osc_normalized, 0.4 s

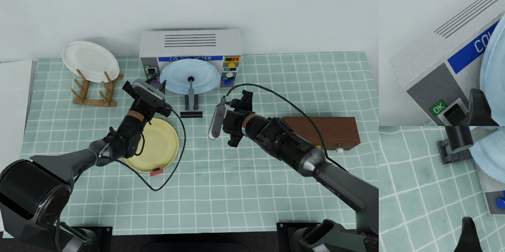R 328 -95 168, 62 32 -72, 79 -27 56, 39. L 422 97 177, 92 -33 -19, -39 -80 -46, 28. Camera 3 -5 858, 38 2 -92, 0 -100 -2

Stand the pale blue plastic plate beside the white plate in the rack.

[-0.120, 0.200, 0.098, -0.240, -0.023, 0.185, 0.20, 0.061, -0.015, 0.002, -0.003, -0.006, 0.003, 0.43]
